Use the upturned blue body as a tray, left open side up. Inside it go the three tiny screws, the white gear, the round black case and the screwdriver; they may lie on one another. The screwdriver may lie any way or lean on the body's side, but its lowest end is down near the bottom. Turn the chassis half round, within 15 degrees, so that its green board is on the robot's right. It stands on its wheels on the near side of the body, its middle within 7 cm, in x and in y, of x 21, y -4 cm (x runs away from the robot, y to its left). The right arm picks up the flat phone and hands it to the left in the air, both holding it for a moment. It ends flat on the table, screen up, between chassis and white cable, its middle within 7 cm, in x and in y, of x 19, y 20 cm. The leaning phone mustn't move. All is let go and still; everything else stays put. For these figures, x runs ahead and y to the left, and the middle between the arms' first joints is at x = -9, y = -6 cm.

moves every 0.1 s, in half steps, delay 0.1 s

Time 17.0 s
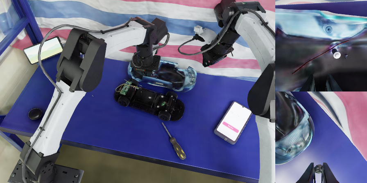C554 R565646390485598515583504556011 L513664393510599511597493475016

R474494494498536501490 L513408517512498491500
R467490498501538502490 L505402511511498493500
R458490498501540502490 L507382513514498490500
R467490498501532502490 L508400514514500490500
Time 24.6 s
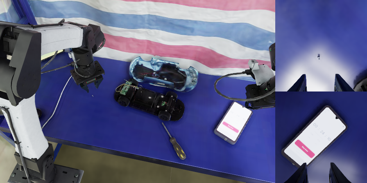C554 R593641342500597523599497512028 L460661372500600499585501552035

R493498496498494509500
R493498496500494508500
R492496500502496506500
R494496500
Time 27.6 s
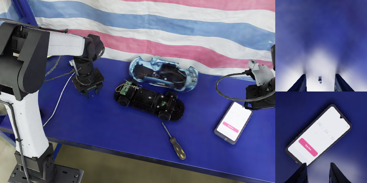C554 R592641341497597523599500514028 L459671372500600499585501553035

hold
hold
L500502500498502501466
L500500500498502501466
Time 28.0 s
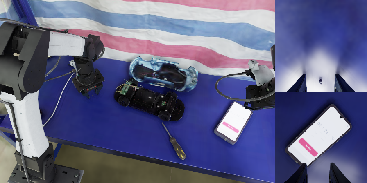C554 R592641341497597523599500514028 L459671372500600499585501552024

L499500498498500501489
hold
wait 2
L500464500
L502428499
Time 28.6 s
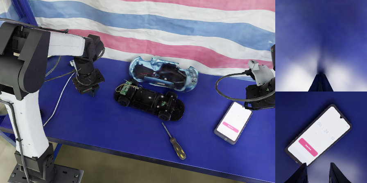C554 R592641341497597523599500514028 L458671371499600497585502552003

L527396518
L555372544515500496499
L575364551519498495499
L584366546519498495499
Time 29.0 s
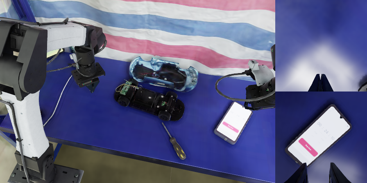C554 R592641341497597523599500514028 L463657372498600492586506550003

L561408534515496496499
L533454522510494497499
L509486510504494499499
L506488507
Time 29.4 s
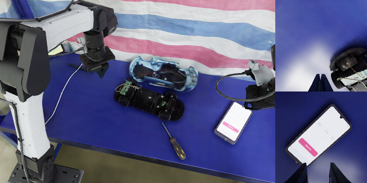C554 R592641341497597523599500514028 L470648375499600497586502551003

L506484509504496499499
L506484507
L506486509
L505492505
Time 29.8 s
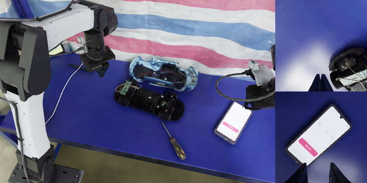C554 R592641341497597523599500514028 L470646376499600498585502552003

L502494501
L502496499
hold
hold
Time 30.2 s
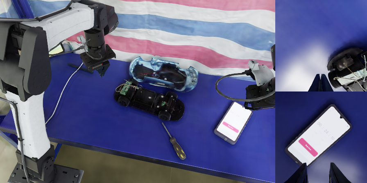C554 R592641341497597523599500514028 L470646376500600499585501553003

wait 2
R474508488498496501506 L526498514503494497499
R451516478498492501506 L555496527506486492499
R435520472498490501500 L573500533506480490499
R430518471500492500500 L576506532503474489499
R432520470500494500500 L579506533503472487499
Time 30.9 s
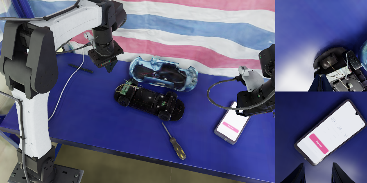C554 R582644336495598521598501522034 L480644381502600503582496557003

R434520470500496500500 L579504533504472484499
R434520470498498499507 L581502535504470484499
R434522470498498499507 L584502536504470484499
R437522471499498498500 L584504536504470484499
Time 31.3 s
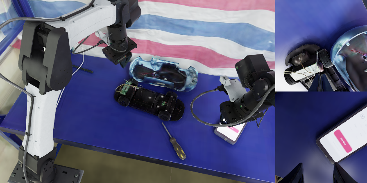C554 R570648331493598519596501529040 L493644388508599509573488567003

R437522471499498498500 L581508535505472486499
R435520472499498498500 L581508535505472486499
R437520471499500498500 L579508533505472488499
R434524470499500498507 L565526528502474491499
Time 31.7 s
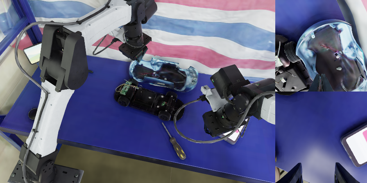C554 R558651325493598518593500536040 L507643394513598515563480575003

R434526470499500498507 L550546524501476496499
R437528471498500499500 L537558521498480499499
R439532471495500497500 L523570517497486503499
R436536467495498495500 L511576510497492503499
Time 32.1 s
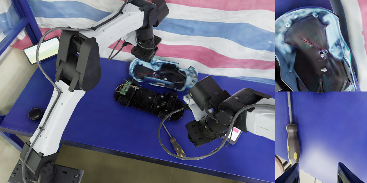C554 R546654320491598518591501541047 L515651397513598516556479580003

R438536469495498495500 L502576506497496503499
R464526480497502495500 L493578496493496506499
R488518495497508495500 L489578490491498506499
R499510504499508496500 L487568491493498506498
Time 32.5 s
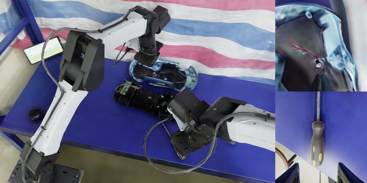C554 R538657315491598516590501544047 L516658399514597518554477581003

R499510504499506496500 L487560491493500506499
R499510504 L489546490493500506499
R499510504 L490536492493500506499
R497506505 L490534492493500506499
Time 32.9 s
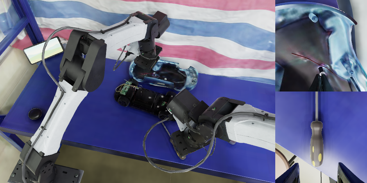C554 R539658315492598516591501543047 L516661398514598517554478581003

R497500505 L490532492495500505499
R497498503 L490528494495500505515
R497496503 L490526494495500505515
R495496503 L492524494495500503510
